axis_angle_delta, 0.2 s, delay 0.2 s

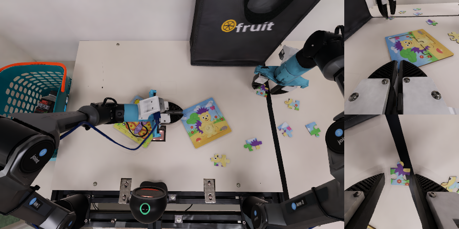R 410 -371 23, 4 2 -100, -31 -95 -4, 52. L 311 -46 20, 12 -91 -39, -99 -12 -2, 4. Camera 143 -26 585, 28 1 -96, 1 -100 -1

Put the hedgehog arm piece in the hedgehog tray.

right position: -0.2 -0.1 -0.6; rotation: 0.54 -0.84 0.01 0.4
left position: -0.4 1.1 -2.7; rotation: 0.94 0.31 0.13 5.3; gripper: 0.3
